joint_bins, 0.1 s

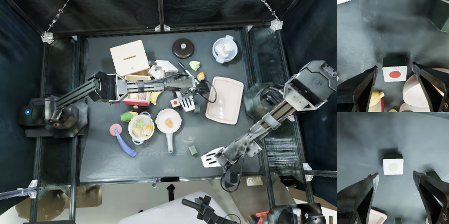R joints 39 7 25 -1 56 -61, -223 -200 61, 0 1 -100, -20 98 1, 50. L joints 5 54 -44 -2 91 -12, 35 -54 21, -5 18 -98, -96 -28 0, 55. Camera -235 -3 981, 23 -1 -97, -6 -100 -1

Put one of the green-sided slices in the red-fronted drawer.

128 128 128 128 128 128 217 128 128 128 128 128 129 215
